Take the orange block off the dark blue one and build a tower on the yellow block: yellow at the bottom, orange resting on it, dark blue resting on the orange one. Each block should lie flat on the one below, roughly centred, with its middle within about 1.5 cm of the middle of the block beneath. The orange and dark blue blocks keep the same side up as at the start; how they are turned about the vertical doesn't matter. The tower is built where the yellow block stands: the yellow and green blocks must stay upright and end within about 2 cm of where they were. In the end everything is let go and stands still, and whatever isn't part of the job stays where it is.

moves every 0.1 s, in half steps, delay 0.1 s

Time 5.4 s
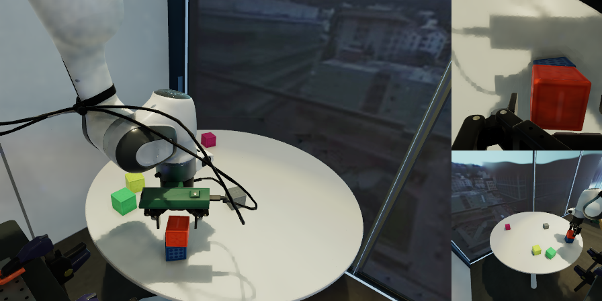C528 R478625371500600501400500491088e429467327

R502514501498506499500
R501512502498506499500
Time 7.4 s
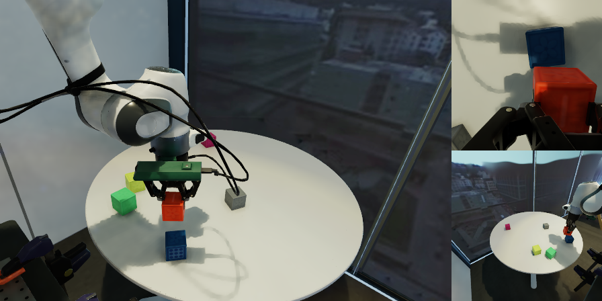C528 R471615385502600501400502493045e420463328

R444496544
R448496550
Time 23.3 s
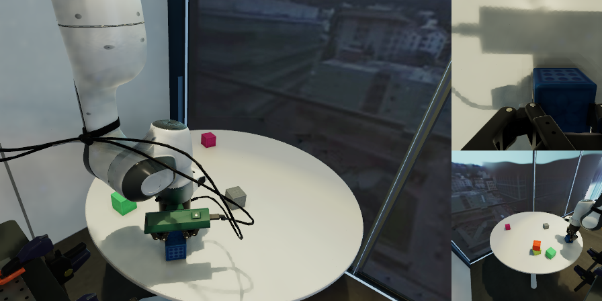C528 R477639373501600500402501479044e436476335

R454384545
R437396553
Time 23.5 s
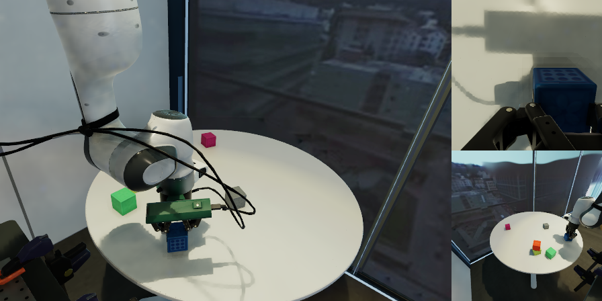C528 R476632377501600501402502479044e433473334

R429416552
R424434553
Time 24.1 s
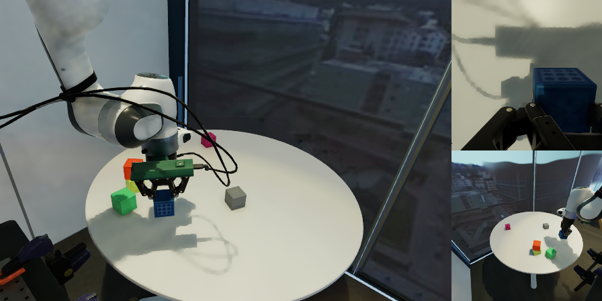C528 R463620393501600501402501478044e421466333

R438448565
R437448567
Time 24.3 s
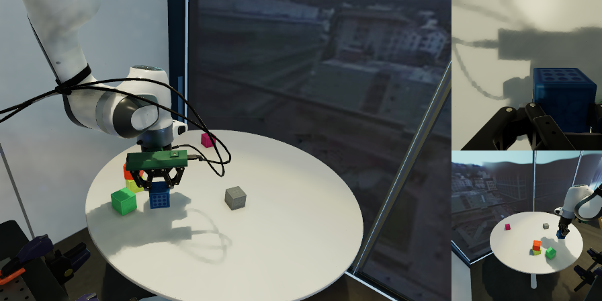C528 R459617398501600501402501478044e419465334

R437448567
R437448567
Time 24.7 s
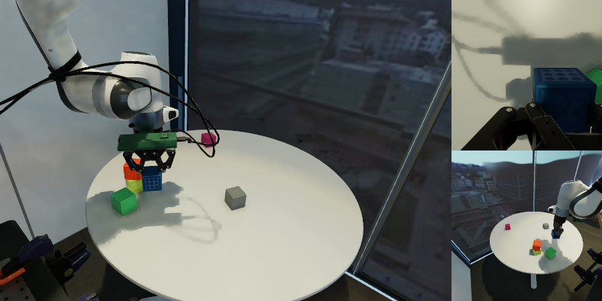C528 R452612410501600501402502478044e415464335

R435456569
R434464571
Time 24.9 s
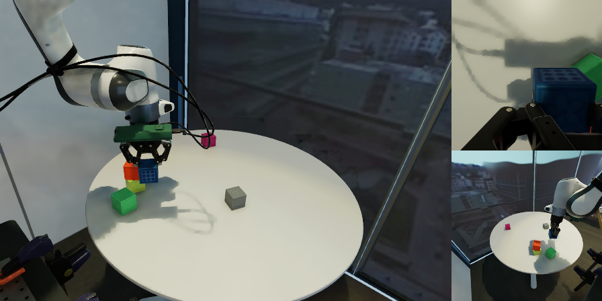C528 R448609415502600501402502478044e413464336

R433470573
R433478574
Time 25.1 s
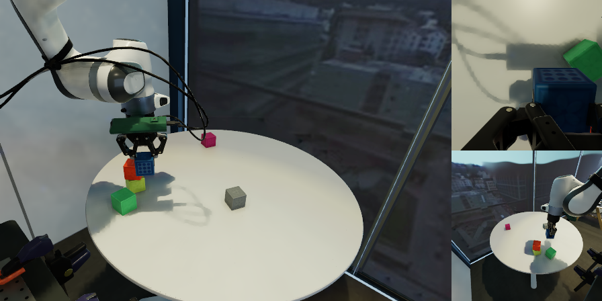C528 R443607421502600501402502479044e412465337

R438488572496502505490
R444498563496502505490
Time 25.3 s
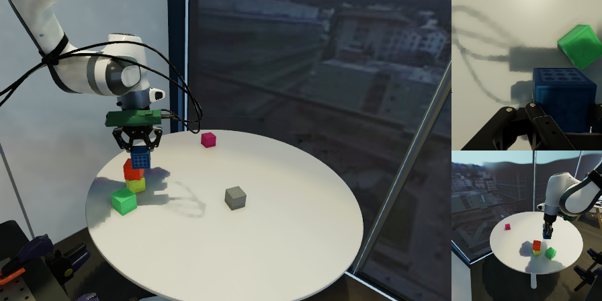C528 R439605426502600502402502479044e411465339

R454502553
R463504543
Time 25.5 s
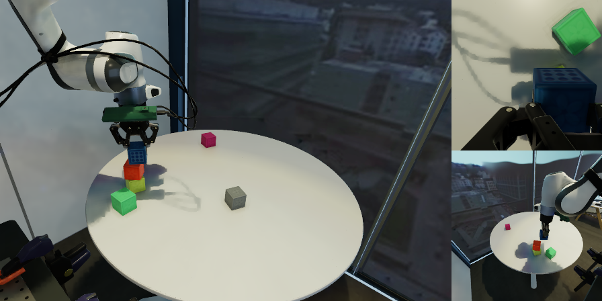C528 R435605431501600502402501479044e410466341

R469502535
R476500526
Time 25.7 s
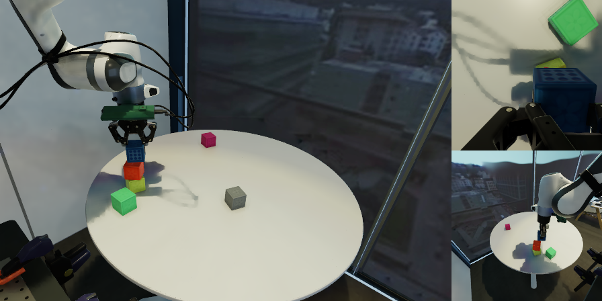C528 R434606434500600502402501480044e411468343

R478500519
R479502515
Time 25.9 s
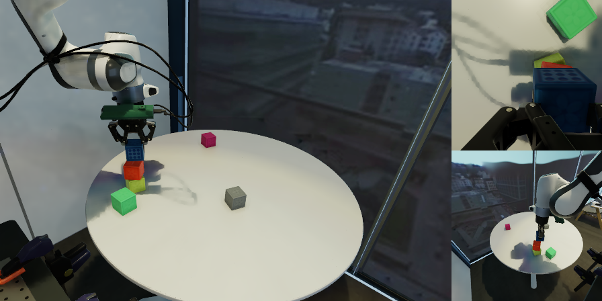C528 R433606436500600502402501480044e411468344

R480504513
R480504513
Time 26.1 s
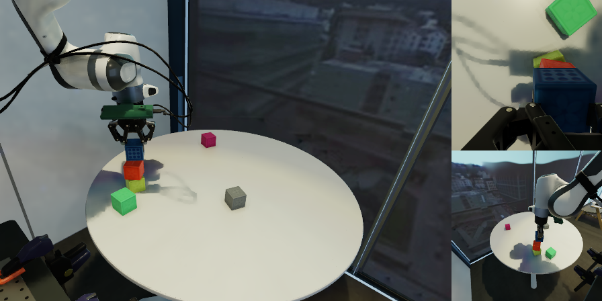C528 R432607437500600502402501480044e411469345

R479504515
R480504513
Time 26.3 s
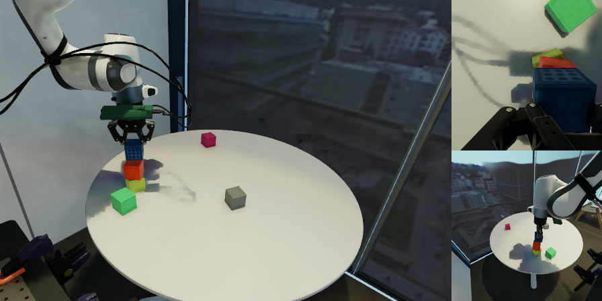C528 R431608438500600502402501480044e411470346

R483500508
R487498502
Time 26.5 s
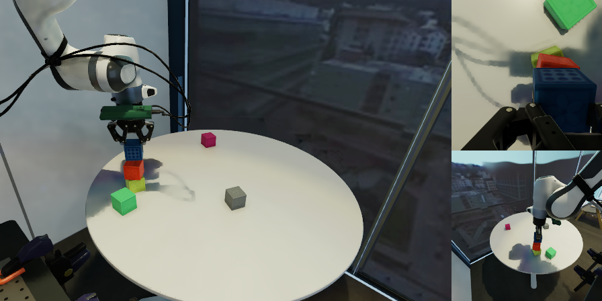C528 R430608439500600502402500480044e411470347

R490496499
R490494499
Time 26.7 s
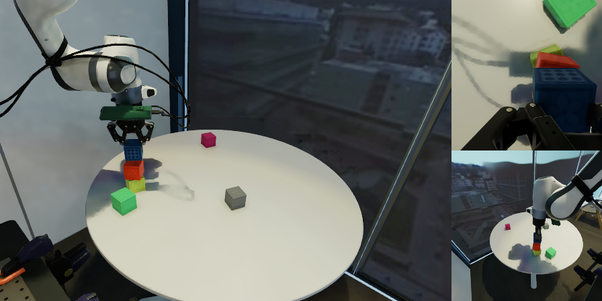C528 R430609439500600502402500480044e411471347

R490494497
R492494500
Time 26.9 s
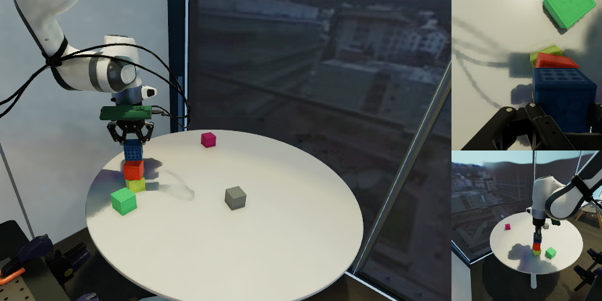C528 R430608439500600501402500480044e411471347

R492496500
R496498499
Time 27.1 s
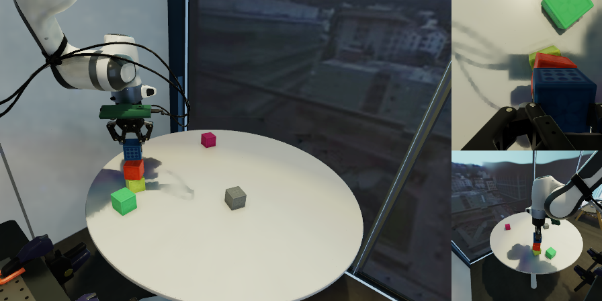C528 R429608439500600500402500480044e411471347

hold
hold
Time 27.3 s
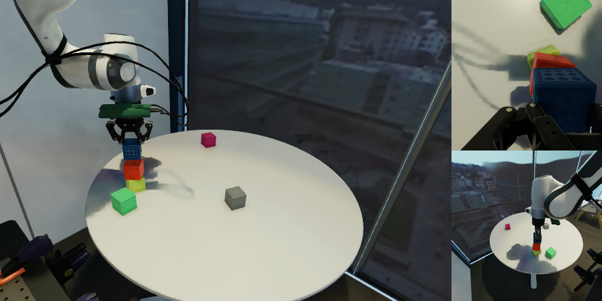C528 R429608439500600500402500479044e411471347

hold
R501506498
R501512498
R501516498
R501520498
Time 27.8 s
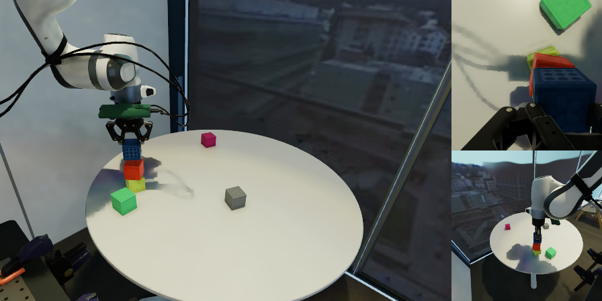C528 R429609439499600499402499480044e411471347

R502522501
R503522503
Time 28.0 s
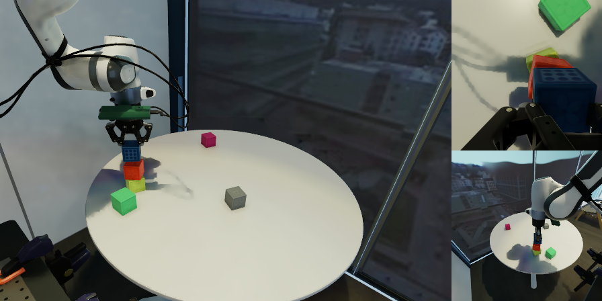C528 R429610438499600498402499480044e411471348

R505524505
R506524508
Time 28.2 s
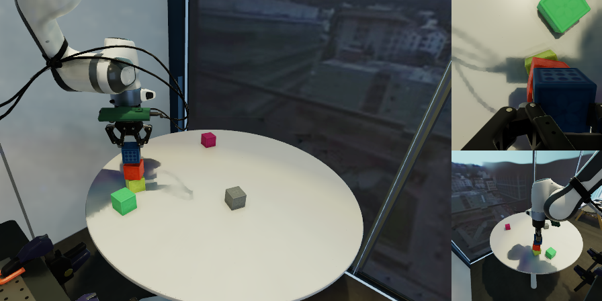C528 R428611437499600498402498480044e412472349

R506524508
R508518509
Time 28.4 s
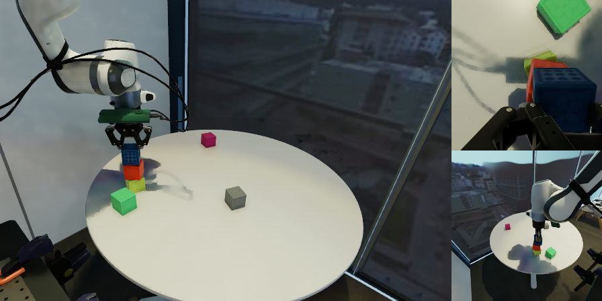C528 R428613437499600498402498480044e412472349

R507512510
R507508510
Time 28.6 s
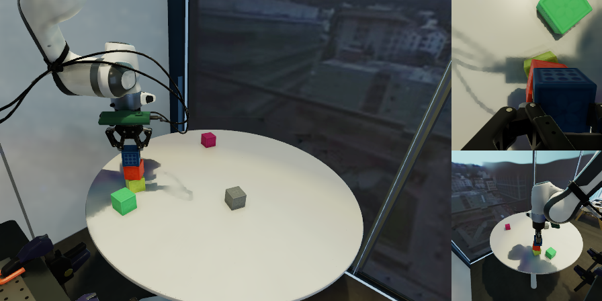C528 R428614437499600498402498480044e412473350

R507504510
R508504509
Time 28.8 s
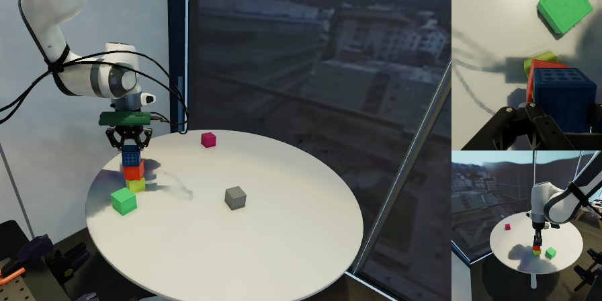C528 R428614437499600498402498480044e412473350

R508504509
R505506505
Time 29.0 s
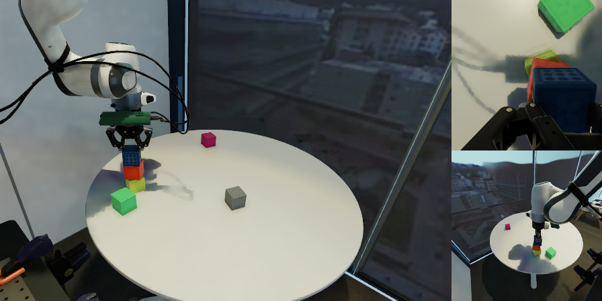C528 R429614438499600499402499480044e412473350

R501504502
hold
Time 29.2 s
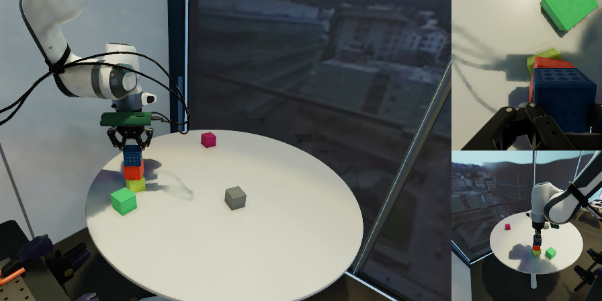C528 R429614439499600500402499480044e412473350

hold
hold
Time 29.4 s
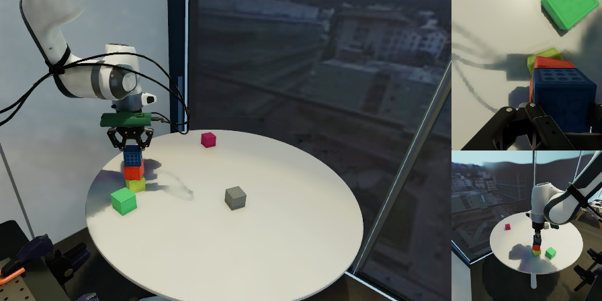C528 R429614439499600500402499480044e412473350

R501500498500500500528
R501500498500500500528
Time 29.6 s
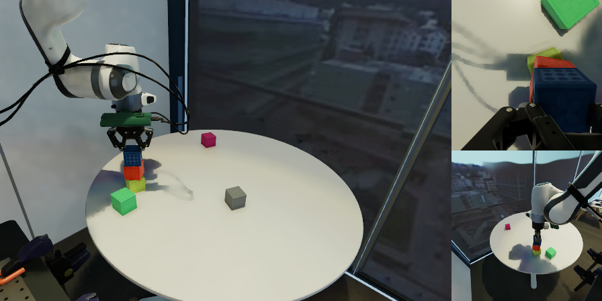C528 R429614439499600500402499480044e412473350

R501500498500500500528
R501500498500500500520
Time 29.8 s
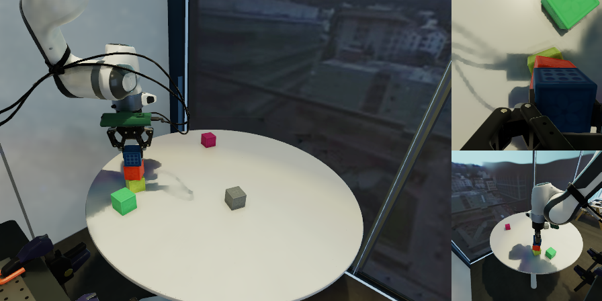C528 R429614439500600500402500480062e412473350

R499500498500500500510
hold
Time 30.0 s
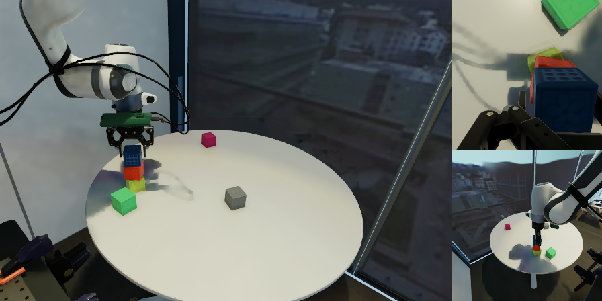C528 R429614439500600500402500480072e412473350

hold
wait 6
R500482500500500500516
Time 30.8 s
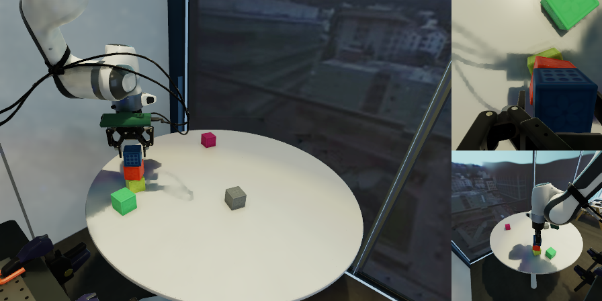C528 R429614439499600500402499480072e412473350

R500464500500500500516
R501428498500500500513
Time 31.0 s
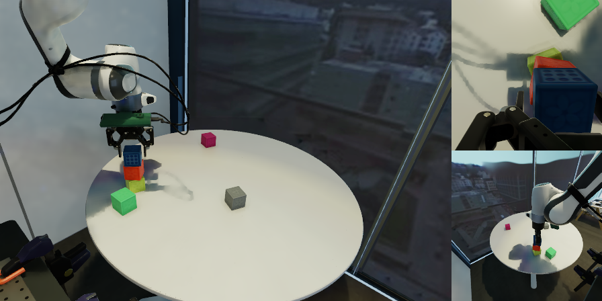C528 R429614439500600500402500480085e412473350

R499396498
R496378491
